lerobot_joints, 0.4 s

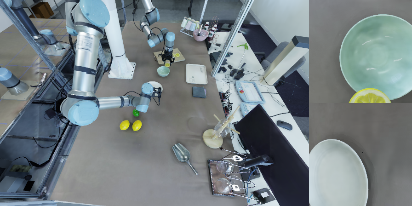R joints 41 -98 98 -20 129 76, 335 -403 82, -1 50 -87, 2 -87 -50, 32. L joints -33 -143 -79 -89 -112 39, 487 30 91, 0 1 -100, -97 26 0, 58. Camera 423 -1134 997, -4 58 -81, 100 7 1
{"right_j1.pos": 40.9, "right_j2.pos": -98.2, "right_j3.pos": 97.7, "right_j4.pos": -19.8, "right_j5.pos": 128.9, "right_j6.pos": 75.7, "right_grip.pos": 36, "left_j1.pos": -32.8, "left_j2.pos": -142.8, "left_j3.pos": -79.0, "left_j4.pos": -89.0, "left_j5.pos": -112.2, "left_j6.pos": 39.1, "left_grip.pos": 66}

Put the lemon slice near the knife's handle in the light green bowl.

{"right_j1.pos": 40.9, "right_j2.pos": -98.2, "right_j3.pos": 97.7, "right_j4.pos": -19.8, "right_j5.pos": 128.9, "right_j6.pos": 75.7, "right_grip.pos": 37, "left_j1.pos": -29.0, "left_j2.pos": -147.4, "left_j3.pos": -77.5, "left_j4.pos": -87.3, "left_j5.pos": -110.2, "left_j6.pos": 33.4, "left_grip.pos": 54}
